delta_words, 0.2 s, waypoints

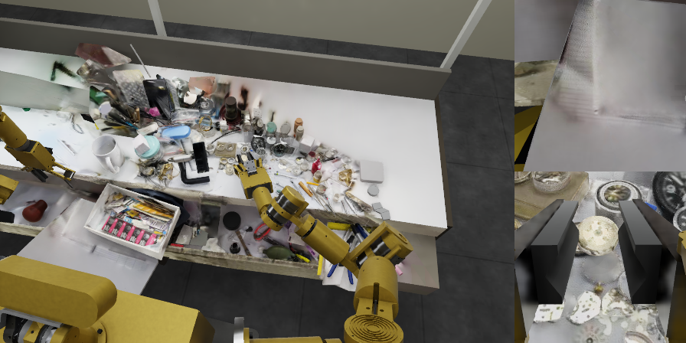R -44 1054 666, -22 51 83, 96 -3 27, 22. L -633 1033 555, 0 100 1, 97 0 -22, 91. Camera 1099, 0 87 50, 100 0 0

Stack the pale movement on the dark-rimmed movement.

R left 14 up 7 near 2 tipaway 1 cw 7 tipleft 1 close 7 L right 0 tipaway 0
